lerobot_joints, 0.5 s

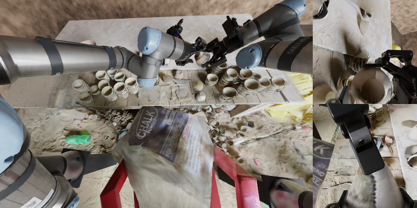R joints -61 -119 -94 -35 134 300, 588 -126 178, -10 74 -67, 99 13 0, 75. L joints -121 -124 -93 1 69 -60, 582 -100 214, 46 -70 -55, 7 -58 81, 72. Camera 138 39 584, 40 10 -91, 11 -99 -6
{"right_j1.pos": -61.3, "right_j2.pos": -119.3, "right_j3.pos": -93.9, "right_j4.pos": -34.9, "right_j5.pos": 133.9, "right_j6.pos": 299.9, "right_grip.pos": 85, "left_j1.pos": -120.7, "left_j2.pos": -124.1, "left_j3.pos": -93.1, "left_j4.pos": 1.0, "left_j5.pos": 68.6, "left_j6.pos": -60.2, "left_grip.pos": 82}

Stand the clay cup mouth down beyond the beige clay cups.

{"right_j1.pos": -61.3, "right_j2.pos": -119.3, "right_j3.pos": -93.9, "right_j4.pos": -34.9, "right_j5.pos": 133.9, "right_j6.pos": 299.9, "right_grip.pos": 40, "left_j1.pos": -121.1, "left_j2.pos": -125.1, "left_j3.pos": -91.9, "left_j4.pos": 1.0, "left_j5.pos": 68.9, "left_j6.pos": -60.4, "left_grip.pos": 82}
